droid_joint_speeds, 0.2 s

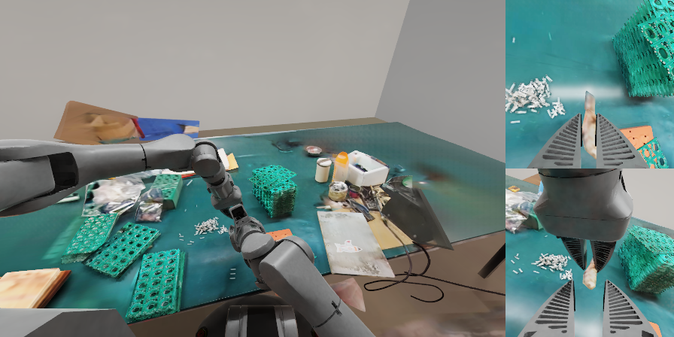R joints -84 -5 -43 -119 6 -63 -27, 295 71 114, 82 20 -54, 38 -89 26, 52. L joints 11 44 90 -90 -144 23 54, 363 92 98, 34 -19 -92, 16 -95 25, 24. Base. Camera -237 27 654, 86 0 -50, 0 -100 0

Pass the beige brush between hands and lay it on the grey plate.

[0.00, 0.00, -0.01, -0.01, -0.02, 0.00, 0.00, 0.55, -0.01, 0.00, 0.00, 0.00, -0.02, 0.00, -0.02, 0.82, 0.000, 0.000, 0.00]
